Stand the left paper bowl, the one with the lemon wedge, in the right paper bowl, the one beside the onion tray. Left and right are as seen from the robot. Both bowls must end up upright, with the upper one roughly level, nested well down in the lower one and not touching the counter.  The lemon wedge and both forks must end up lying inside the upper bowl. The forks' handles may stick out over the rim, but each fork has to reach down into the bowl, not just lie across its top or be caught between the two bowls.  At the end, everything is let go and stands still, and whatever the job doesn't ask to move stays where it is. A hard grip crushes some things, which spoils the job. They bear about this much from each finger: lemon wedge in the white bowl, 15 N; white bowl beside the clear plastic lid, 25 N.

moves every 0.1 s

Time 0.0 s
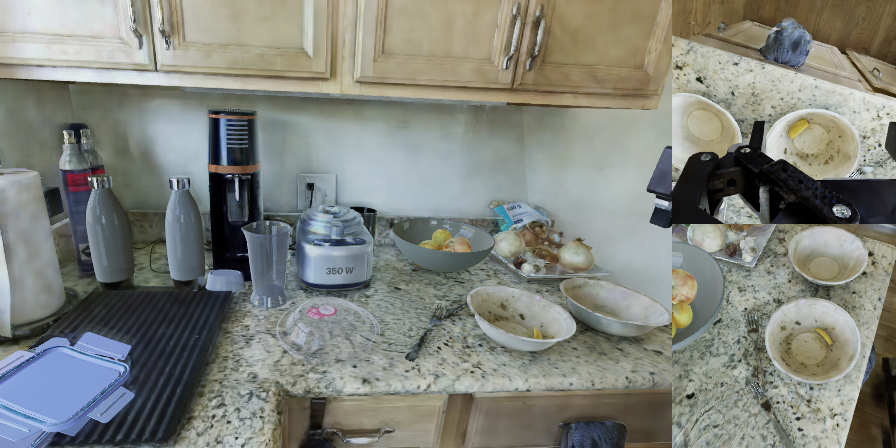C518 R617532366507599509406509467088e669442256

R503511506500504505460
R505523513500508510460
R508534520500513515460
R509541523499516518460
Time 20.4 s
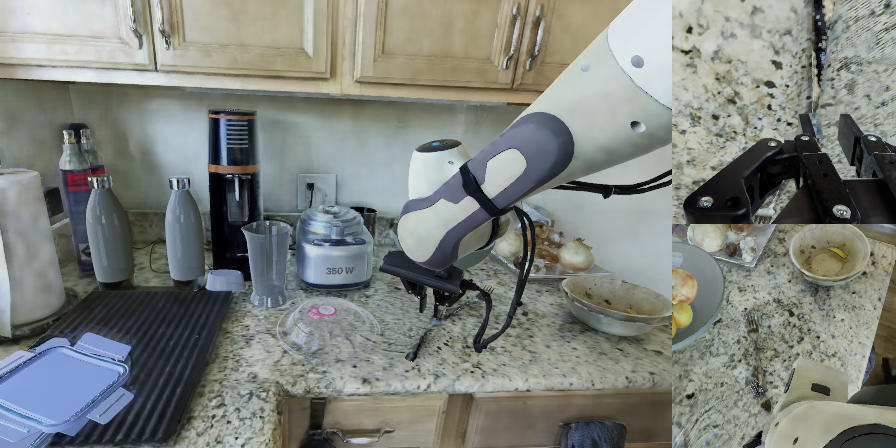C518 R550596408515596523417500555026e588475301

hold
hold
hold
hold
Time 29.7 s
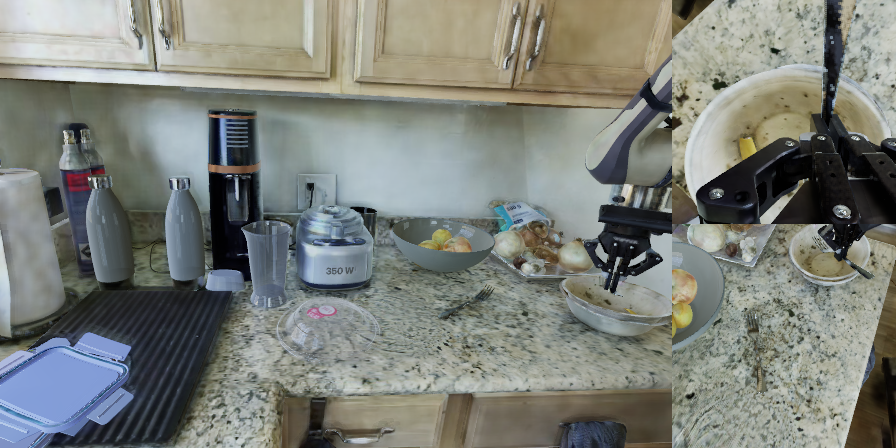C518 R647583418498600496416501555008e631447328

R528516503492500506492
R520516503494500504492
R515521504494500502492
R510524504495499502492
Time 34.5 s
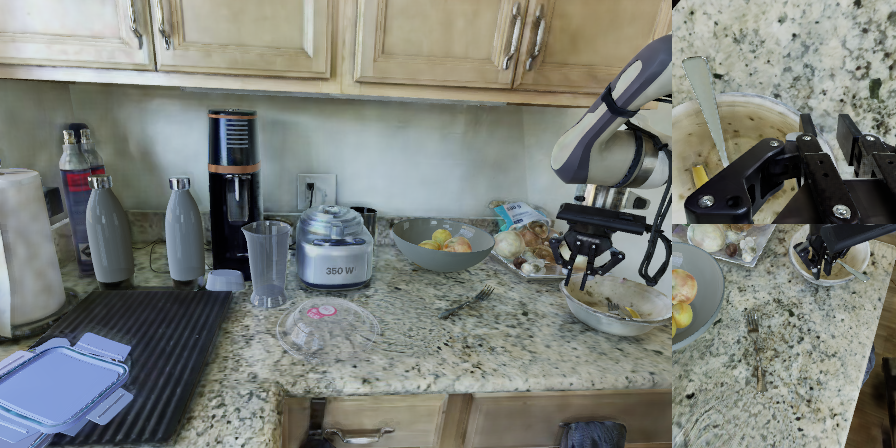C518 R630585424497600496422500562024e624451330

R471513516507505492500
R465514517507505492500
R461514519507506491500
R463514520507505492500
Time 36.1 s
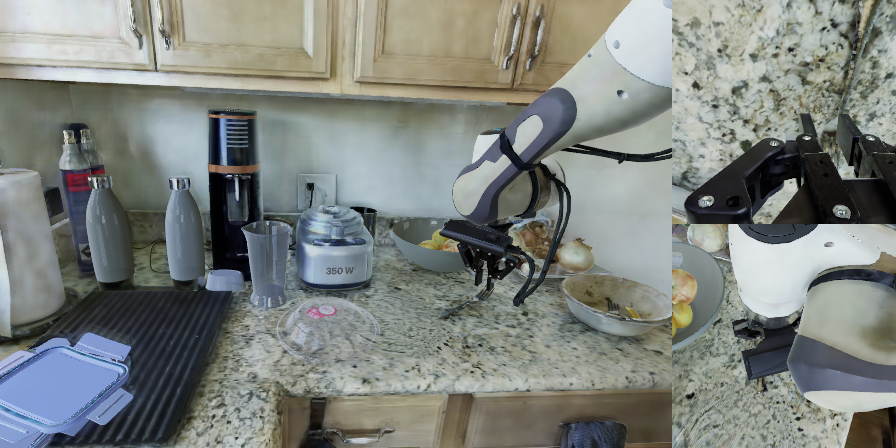C518 R587592432515598515433499574024e599468323

R486511512503502494500e487521505
R488510511502502495500e489519505
R489511509502502496500
R488512507501502497500
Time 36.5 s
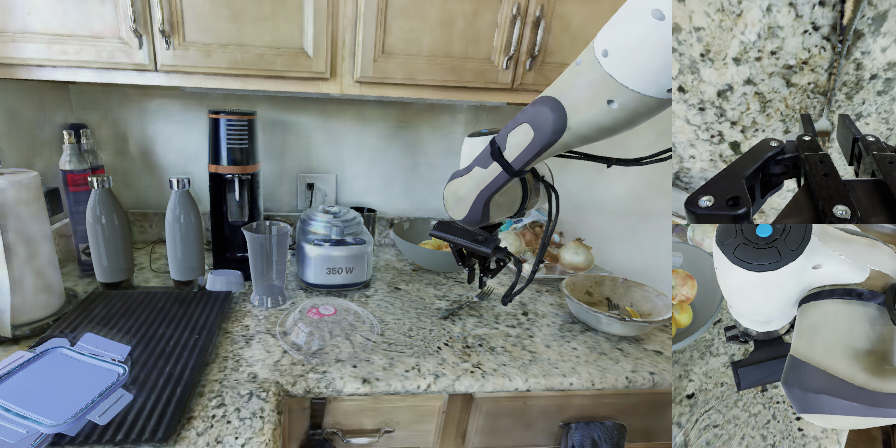C518 R583592435518597517434499575024e597471323

R488512506501502496500
R488513506501502496500
R491512505501501496500
R494512505501501497500
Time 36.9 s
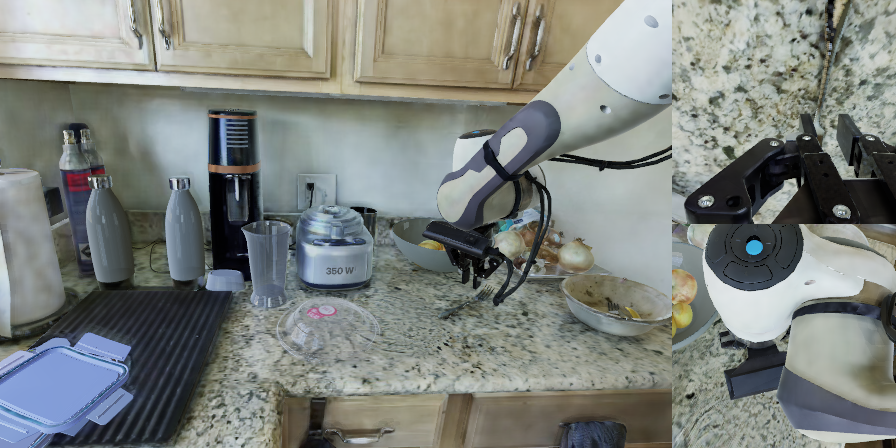C518 R580593435519597518435499576024e596473323

R497512504500501497500
R498511504
R499510504
R499510504
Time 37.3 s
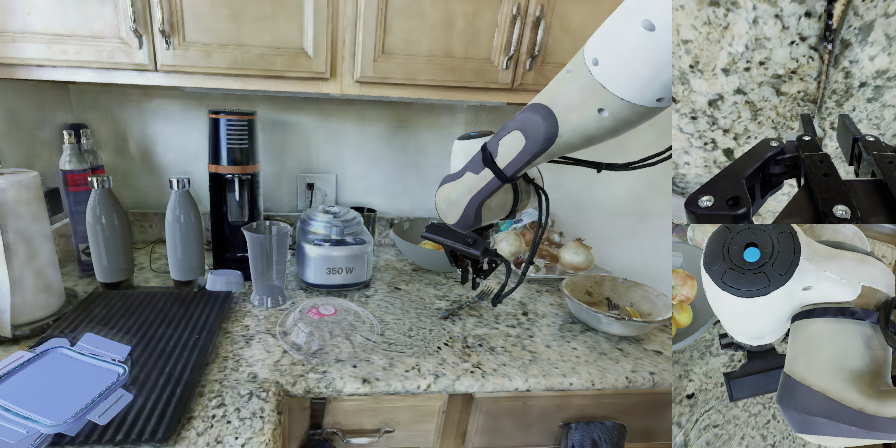C518 R580594435520596518435499576024e595474323

R499509505
R500507504
R500505504
R500502502
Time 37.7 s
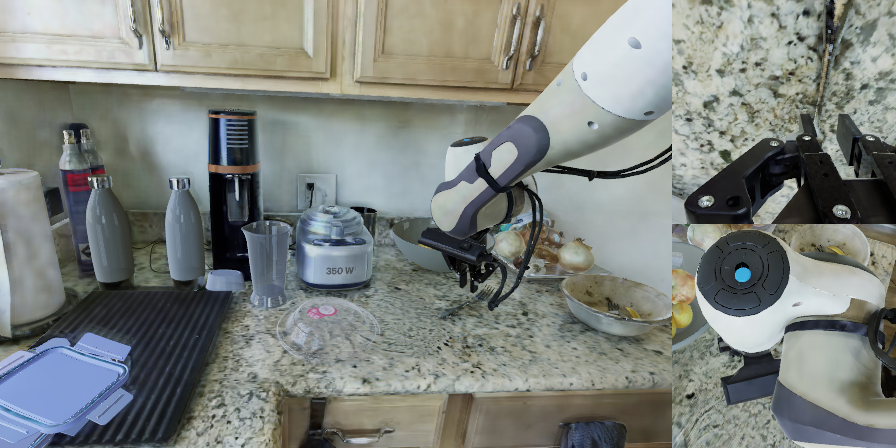C518 R580596436522596518436500577024e594477324

hold
R499498499
R498498498
R498499497
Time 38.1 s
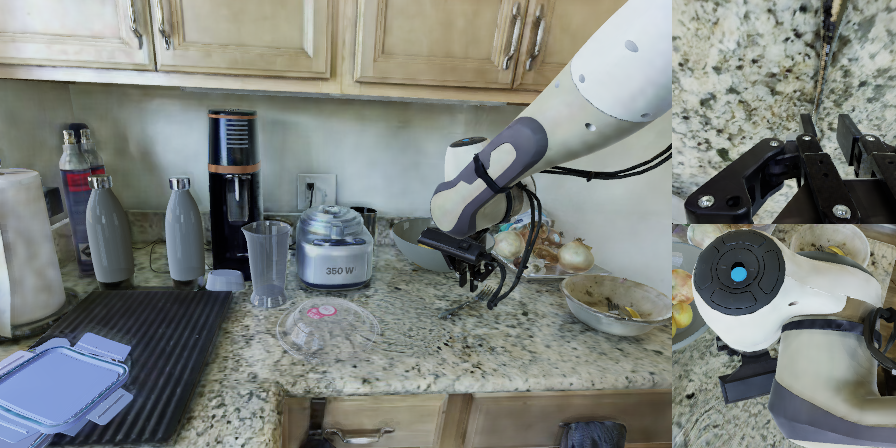C518 R580596437522596518436500577024e594477324

R499499497
R499499497
R499499497
R500499497
R500498497
R500498498
R501498498
R501499498
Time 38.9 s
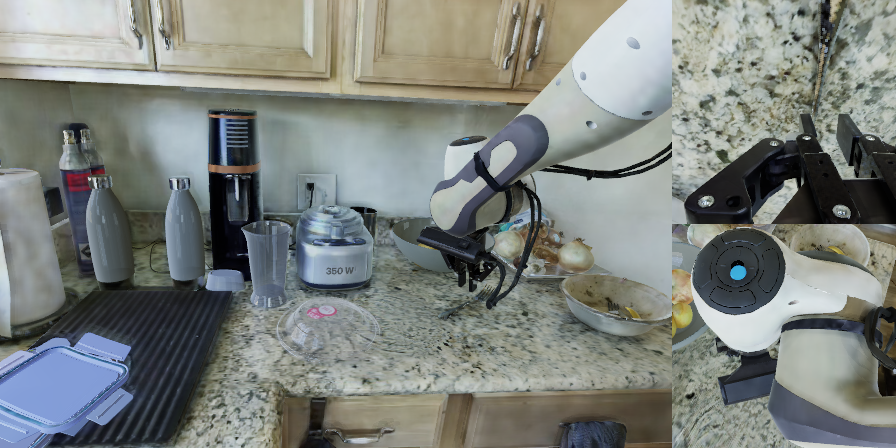C518 R579596437521596518436500577024e594477324

R502500498
R501501498
R501501498
hold
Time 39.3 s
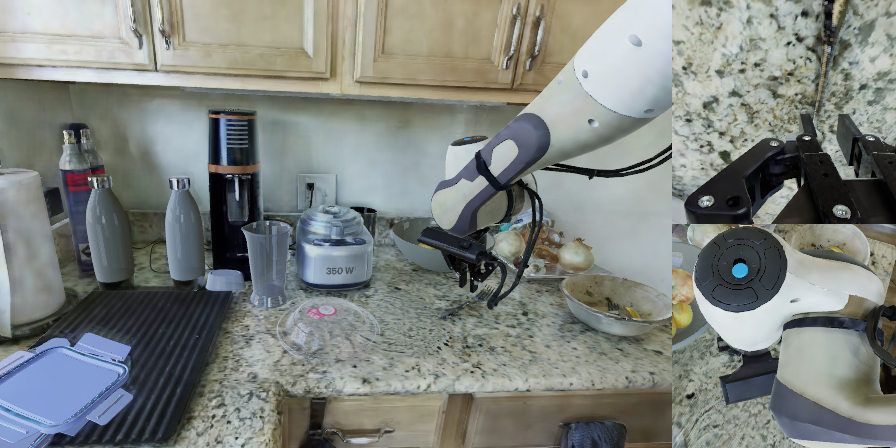C518 R580596436521596517436500577024e594476324

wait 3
R500510503501503500500
R501521506501506500500
R503530508501507500500
R505537512501505499500
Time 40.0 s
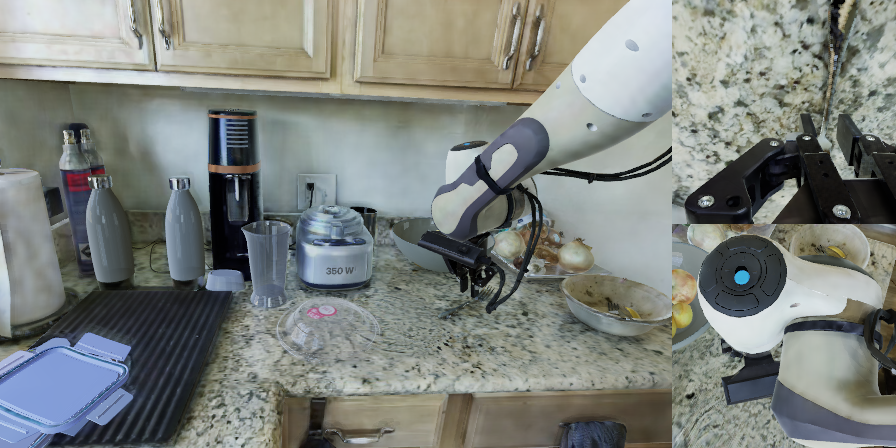C518 R581599435522596515439501579024e594477325

R504535515502503499500
R501531516502502500500
R498525516503502501500
R496519515503501501500
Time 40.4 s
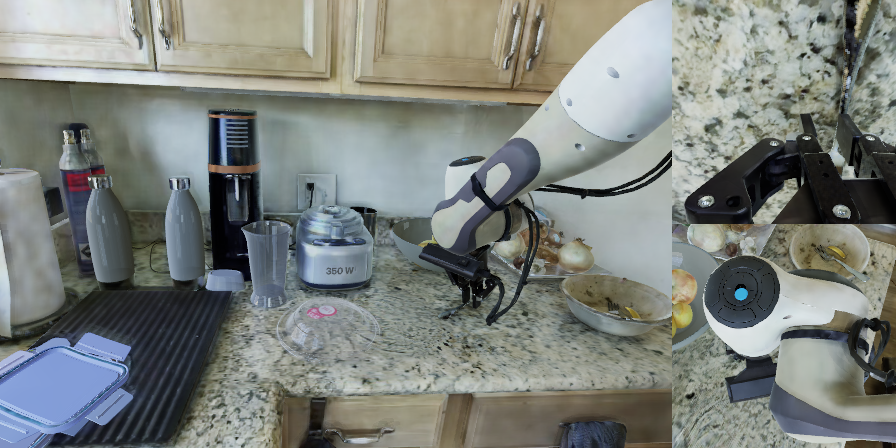C518 R583606436523596514440503580024e593481328

R495514514503501501500
R495511513503501501500
R495510512503501501500
R496510511503501501500
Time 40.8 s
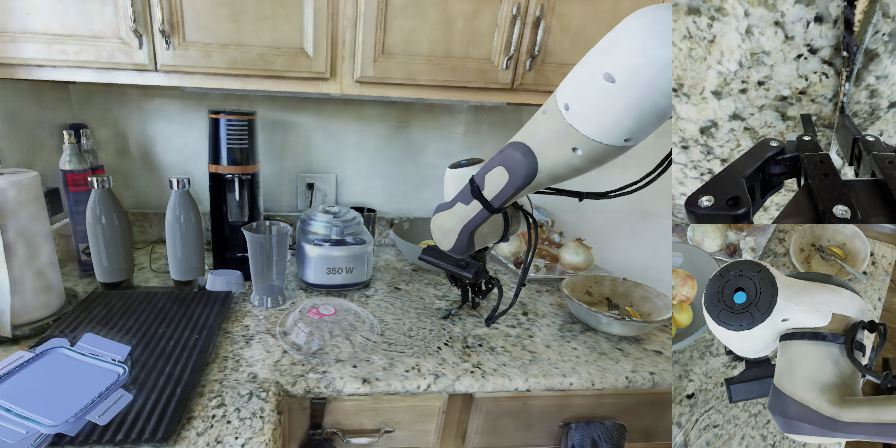C518 R583607436523596514440502580024e593482329

R496510511503501501500
R497509510
R499508507501501500475
R501508504501500499475
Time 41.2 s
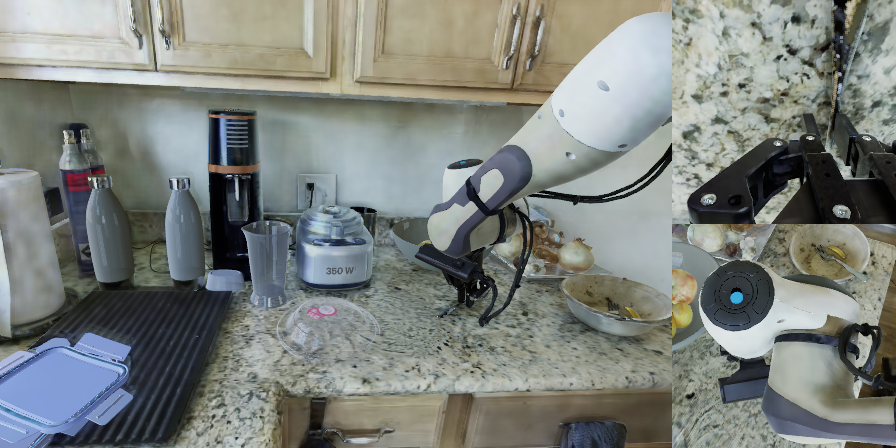C518 R581607439521596517441499581015e593484329

R503508501500500499479
R506508497499500498490
R507508495
R507508495
R507507495
R507507495
R507507495
R507507495
R507507495
R507497495
R507486495
R506476495
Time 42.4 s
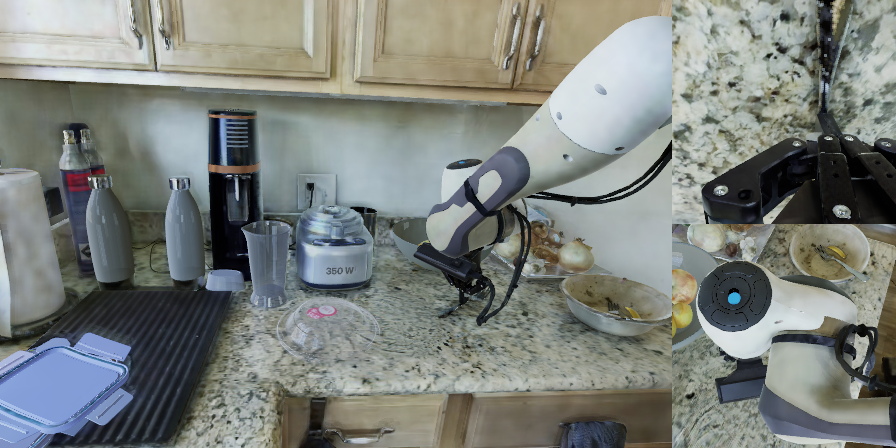C518 R580607441521596518441498581000e593485329

R506467494
R504470492
R503475489
R503481488
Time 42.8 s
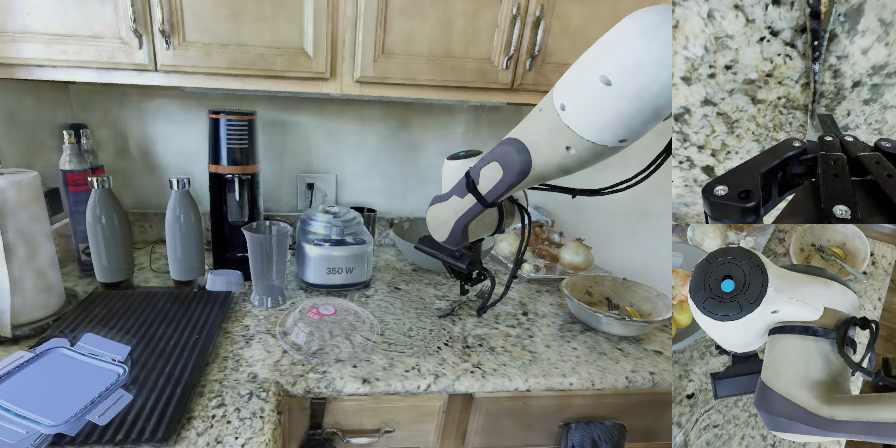C518 R580602442521596519441498581000e593483328

R505485488497500499500
R506487488497500499500
R506487488497500499500
R505488489
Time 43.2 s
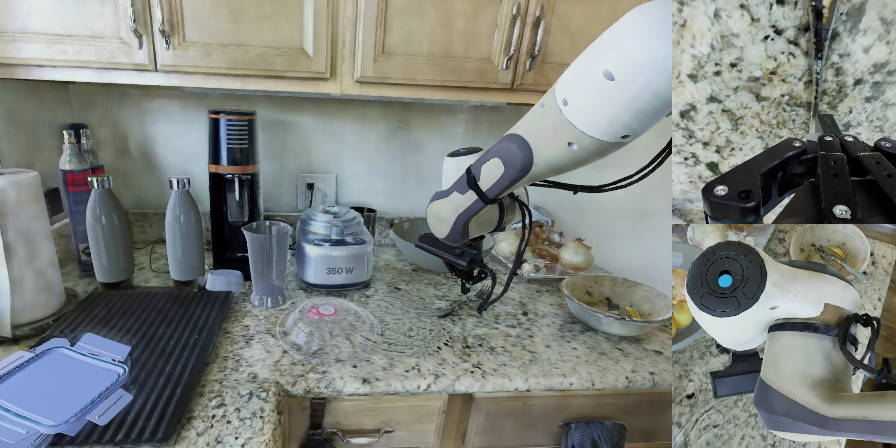C518 R581601441522596517441499581000e593482328

R504490491
R503494493
R502498496
R502501499
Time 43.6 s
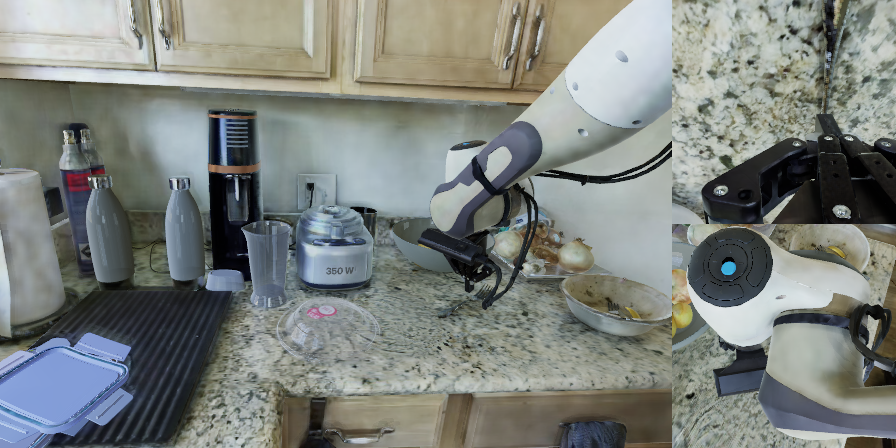C518 R582598438522596516441500581000e594479327

R501502502
R500502503
R499502504
R499502504
R499502504
R499502504
R499502504
R499502504
R496507505501500500528
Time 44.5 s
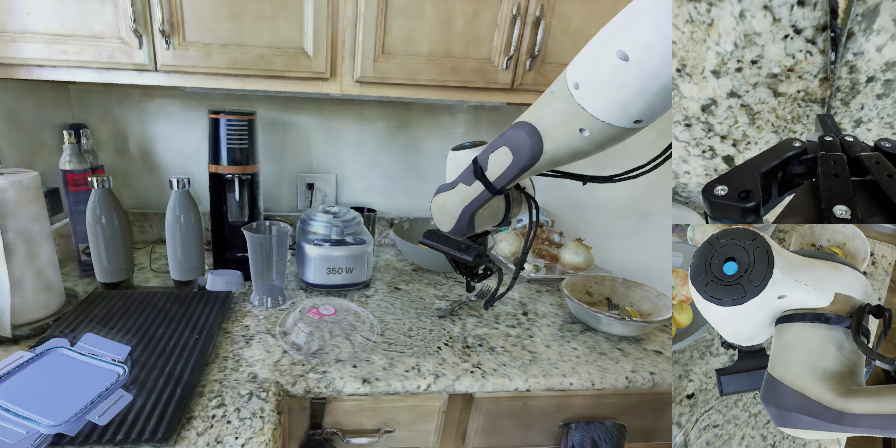C518 R582598438522596515441501581002e594479327

R493511506501501500528
R493516507501501500525
R493520508501502500514
R494518507
